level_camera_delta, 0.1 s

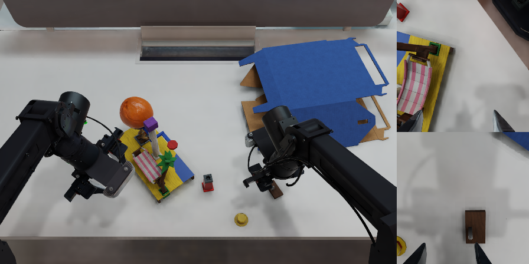R 162 795 370, -12 99 13, 90 5 43, 42. L -183 731 341, 41 91 -5, -57 21 -80, 61. Camera 867, -1 85 53, 100 1 0

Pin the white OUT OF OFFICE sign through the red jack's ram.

R521509502487497490501 L511477492492490481501
